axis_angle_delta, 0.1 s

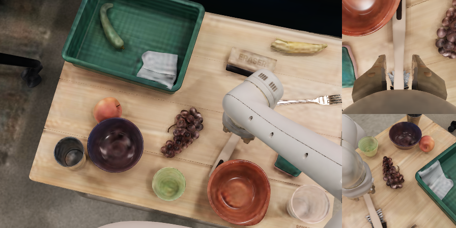R 513 -132 67, 0 0 -100, 39 92 0, 46. Camera 158 -7 1319, 29 4 -96, 14 -99 0

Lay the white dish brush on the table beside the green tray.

position: -0.1 0.0 -1.6; rotation: -0.26 0.90 0.36 0.1; gripper: 4.5
